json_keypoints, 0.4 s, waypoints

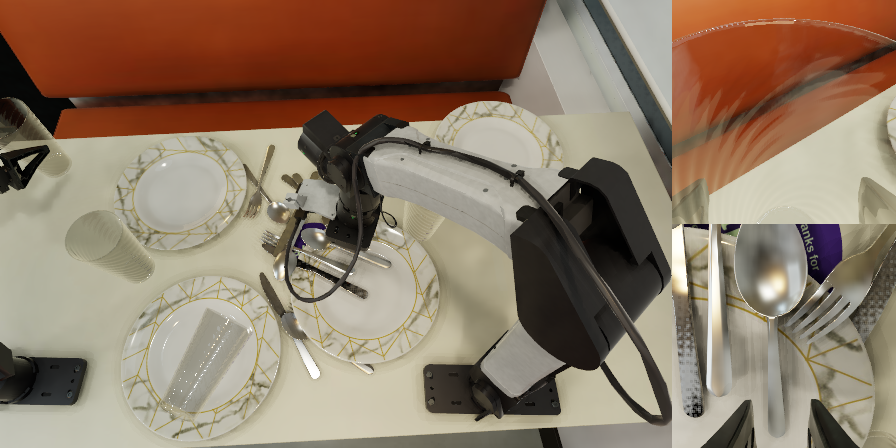R 229 -154 76, 2 7 -100, 96 -29 0, 28. L 386 425 117, 83 -45 -32, -49 -87 -6, 74. Camera -47 -145 688, 44 2 -90, 2 -100 -2
{"right": {"points": [227.0, -162.9, 195.6, 206.3, -147.5, 75.9, 252.1, -161.3, 75.8]}, "left": {"points": [285.5, 478.6, 156.0, 362.5, 384.1, 114.2, 408.6, 465.9, 119.9]}}

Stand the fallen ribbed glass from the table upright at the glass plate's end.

{"right": {"points": [227.1, -163.0, 195.6, 206.5, -147.6, 76.0, 252.1, -161.3, 75.8]}, "left": {"points": [280.6, 474.9, 127.1, 359.4, 385.8, 86.8, 396.7, 450.4, 85.9]}}
